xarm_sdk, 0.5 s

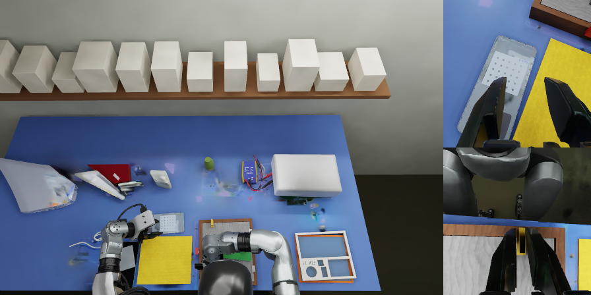R 90 52 39, -57 -4 -82, -10 100 2, 9. L 256 252 76, 24 -66 -72, -91 -41 7, 37. Camera 49 15 1095, 46 2 -89, 4 -100 -1
right.set_servo_cartesian([90.1, 52.1, 38.8, 178.3, -34.7, -173.5])
right.set_gripper_position(92)
left.set_servo_cartesian([256.2, 252.4, 76.5, 174.6, -44.1, -62.2])
left.set_gripper_position(384)

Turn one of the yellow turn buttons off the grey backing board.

right.set_servo_cartesian([88.7, 54.2, 38.5, 160.4, -17.7, -134.1])
right.set_gripper_position(20)
left.set_servo_cartesian([264.6, 255.3, 83.6, 178.1, -44.9, -63.9])
left.set_gripper_position(375)
